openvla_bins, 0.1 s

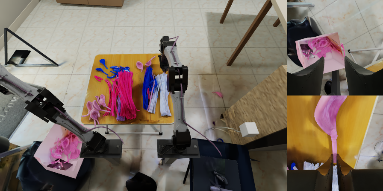R 147 -174 1124, 1 29 96, 100 -9 1, 5. L -632 -30 772, -42 21 88, 50 -76 42, 35. Camera 914, -2 -50 -87

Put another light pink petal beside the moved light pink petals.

128 128 128 128 128 128 6 128 128 128 128 128 128 106
